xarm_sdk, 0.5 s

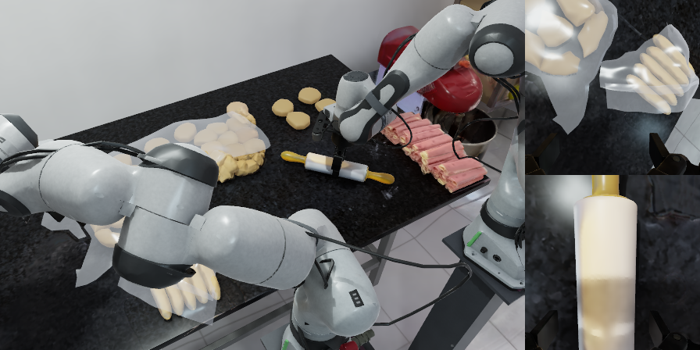R 453 -100 40, 2 0 -100, 67 -75 1, 88. L 463 701 229, -20 -30 -93, -78 -54 33, 88. Camera -327 629 1057, 61 -34 -72, -49 -87 0
right.set_servo_cartesian([452.6, -99.9, 39.7, 179.5, -0.9, 41.7])
right.set_gripper_position(849)
left.set_servo_cartesian([462.8, 701.4, 229.0, 160.4, -7.1, -52.8])
left.set_gripper_position(847)

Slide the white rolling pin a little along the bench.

right.set_servo_cartesian([438.6, -113.0, 169.7, 179.5, -1.0, 41.2])
right.set_gripper_position(850)
left.set_servo_cartesian([462.9, 701.4, 228.8, 160.4, -7.0, -52.8])
left.set_gripper_position(850)
